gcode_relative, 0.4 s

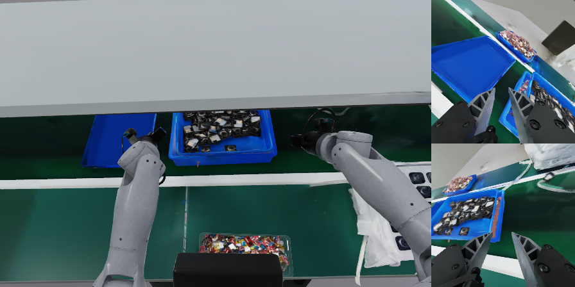R 581 -221 153, 67 31 -68, 13 -94 -30, 34. L 580 253 152, 76 20 -61, 53 -74 42, 24. Camera -17 1 939, 59 4 -80, 2 -100 -3

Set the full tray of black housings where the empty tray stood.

T1 G91 G1 X36.4 Y25.5 Z-14.4 A6.3 B-1.6 C-2.6 S19.0
T2 G91 G1 X17.5 Y-33.0 Z-2.0 A2.1 B-0.4 C-15.8 S18.4
